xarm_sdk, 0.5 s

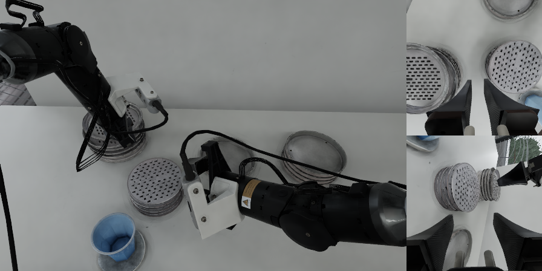R 288 50 110, 57 66 -49, 43 27 86, 65. L 385 200 123, 14 -21 -97, -84 -54 -1, 17. Camera 23 48 496, 70 -3 -71, -1 -100 3
right.set_servo_cartesian([288.0, 49.7, 110.0, 119.6, -7.3, 135.0])
right.set_gripper_position(604)
left.set_servo_cartesian([384.6, 199.7, 122.8, -179.6, -14.7, -57.3])
left.set_gripper_position(160)

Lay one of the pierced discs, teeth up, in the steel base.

right.set_servo_cartesian([277.6, 65.8, 123.3, 111.6, -1.7, 141.1])
right.set_gripper_position(610)
left.set_servo_cartesian([384.6, 199.8, 122.8, -179.5, -14.6, -57.4])
left.set_gripper_position(153)
